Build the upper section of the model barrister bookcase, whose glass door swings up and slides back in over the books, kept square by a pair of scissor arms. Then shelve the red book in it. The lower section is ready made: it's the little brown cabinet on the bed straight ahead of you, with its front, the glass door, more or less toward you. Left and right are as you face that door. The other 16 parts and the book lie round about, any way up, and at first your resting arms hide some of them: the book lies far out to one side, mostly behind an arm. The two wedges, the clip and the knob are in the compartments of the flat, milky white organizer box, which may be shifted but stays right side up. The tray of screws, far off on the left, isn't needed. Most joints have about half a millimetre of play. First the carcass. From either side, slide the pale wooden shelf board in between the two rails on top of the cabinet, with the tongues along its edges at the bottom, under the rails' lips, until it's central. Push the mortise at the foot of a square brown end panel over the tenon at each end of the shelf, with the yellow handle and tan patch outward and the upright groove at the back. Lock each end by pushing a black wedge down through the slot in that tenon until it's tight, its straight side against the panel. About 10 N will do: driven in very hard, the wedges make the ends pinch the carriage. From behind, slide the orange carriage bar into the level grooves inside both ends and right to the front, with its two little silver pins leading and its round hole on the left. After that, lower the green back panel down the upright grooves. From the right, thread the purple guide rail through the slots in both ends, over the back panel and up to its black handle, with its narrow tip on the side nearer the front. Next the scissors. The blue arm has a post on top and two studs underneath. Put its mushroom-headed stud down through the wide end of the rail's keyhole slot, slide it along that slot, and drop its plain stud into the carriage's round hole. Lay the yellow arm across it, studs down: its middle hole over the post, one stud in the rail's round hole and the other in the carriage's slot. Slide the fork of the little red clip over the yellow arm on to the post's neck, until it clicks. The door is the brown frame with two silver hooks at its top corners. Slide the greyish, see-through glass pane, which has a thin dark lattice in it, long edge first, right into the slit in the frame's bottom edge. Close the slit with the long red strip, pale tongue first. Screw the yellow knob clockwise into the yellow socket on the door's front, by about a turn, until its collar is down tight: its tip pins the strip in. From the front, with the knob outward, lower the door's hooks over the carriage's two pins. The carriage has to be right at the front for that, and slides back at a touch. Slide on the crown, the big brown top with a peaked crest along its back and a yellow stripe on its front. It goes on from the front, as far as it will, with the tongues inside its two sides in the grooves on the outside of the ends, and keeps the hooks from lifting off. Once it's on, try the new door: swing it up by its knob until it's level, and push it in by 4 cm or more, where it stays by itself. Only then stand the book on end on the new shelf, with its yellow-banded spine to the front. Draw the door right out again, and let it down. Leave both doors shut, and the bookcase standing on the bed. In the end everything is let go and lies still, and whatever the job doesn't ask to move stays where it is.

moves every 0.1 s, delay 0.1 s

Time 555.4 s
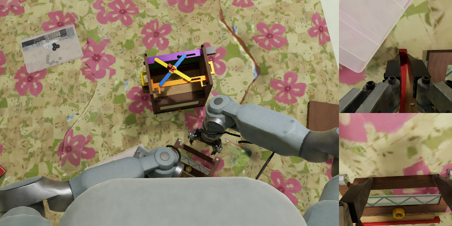C576 R533800291494597478590496457080e606680266 L500801276504600505548494587009e417698239

R504509494 L501501501
R501507495 L501501503
R500504496 L502501503e507505488
R498502498 L502500505e508506485
